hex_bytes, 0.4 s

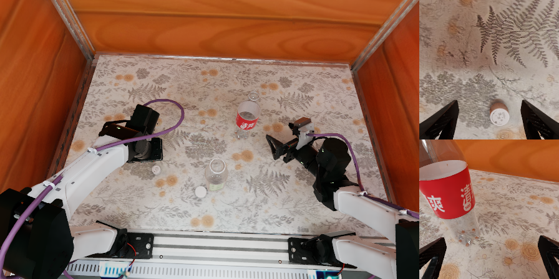R 238 653 338, -49 28 82, 87 7 50, 91. L -184 709 286, -4 96 27, 100 1 10, 59. Camera 779, 2 90 43, 100 -2 0

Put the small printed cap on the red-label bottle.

8537518088A78597BC00077586B7DE7F06EF7E45C3
